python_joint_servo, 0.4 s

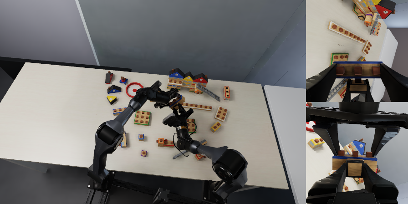R joints 56 100 -41 50 -53 -76, 373 -63 202, 97 20 -13, 23 -62 75, 31. L joints -32 109 -98 -44 48 -30, 413 -35 212, 31 -69 -66, 24 -61 75, 77. Camera -120 43 1056, 51 3 -86, 10 -99 3
right.servo_j([0.983, 1.747, -0.721, 0.873, -0.924, -1.327])
right.gripper.move(0.031)
left.servo_j([-0.555, 1.902, -1.717, -0.767, 0.838, -0.520])
left.gripper.move(0.077)

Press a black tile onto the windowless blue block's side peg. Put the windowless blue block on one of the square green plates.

right.servo_j([0.942, 1.787, -0.740, 0.837, -0.916, -1.300])
right.gripper.move(0.020)
left.servo_j([-0.575, 1.884, -1.708, -0.789, 0.882, -0.512])
left.gripper.move(0.066)
